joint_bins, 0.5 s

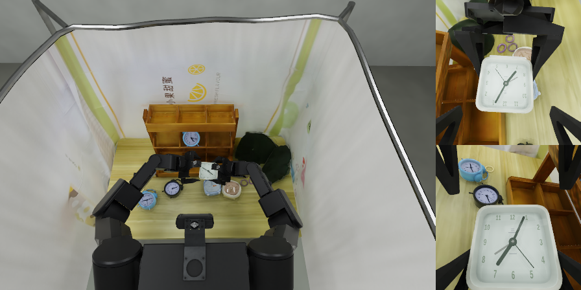R joints -32 21 34 -72 -4 60 12, 472 -50 189, 23 78 -58, 96 -8 27, 83. L joints 41 -22 -45 78 23 -57 -34, 462 15 234, 17 -70 -70, -96 4 -27, 99. Camera -85 -39 1355, 52 -3 -85, -2 -100 3

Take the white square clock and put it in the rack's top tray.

123 127 133 130 133 132 121 107 128 127 128 129 128 128 127 255
